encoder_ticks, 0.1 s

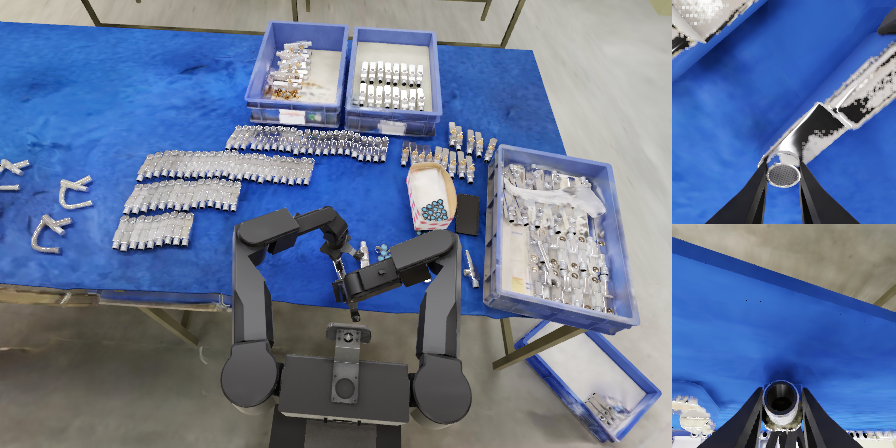R joints -86 7 115 -112 15 68 28, 367 9 19, 47 15 -87, -32 95 0, 28. L joints 85 -13 -107 63 62 -65 -51, 472 49 28, -8 -2 -100, -87 48 7, 22. Camera -111 19 1220, 52 3 -86, 7 -100 1
1064,2132,3356,773,2223,2823,2368,28,3013,1897,836,2767,2751,1312,1470,22

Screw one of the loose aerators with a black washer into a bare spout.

1063,2137,3357,772,2229,2817,2364,17,3011,1894,841,2767,2746,1310,1476,35
